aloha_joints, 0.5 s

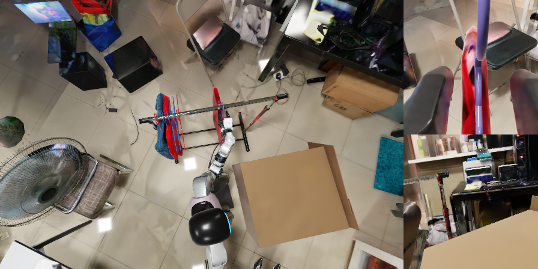R joints 13 -47 -25 21 68 2 89, 225 -274 228, 59 76 26, 81 -58 -14, 75. L joints -24 15 50 -3 4 36 39, 212 491 144, 6 98 -21, 100 -7 -2, 34. Camera 18 209 1222, 4 18 -98, 97 -23 0
[-0.423, 0.257, 0.881, -0.046, 0.073, 0.636, 0.683, 0.45, 0.219, -0.828, -0.430, 0.365, 1.188, 0.040, 1.559, 1.00]

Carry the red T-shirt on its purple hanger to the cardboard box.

[-0.441, 0.331, 0.922, 0.094, 0.050, 0.572, 0.652, 0.37, 0.219, -0.828, -0.430, 0.365, 1.188, 0.040, 1.559, 1.00]
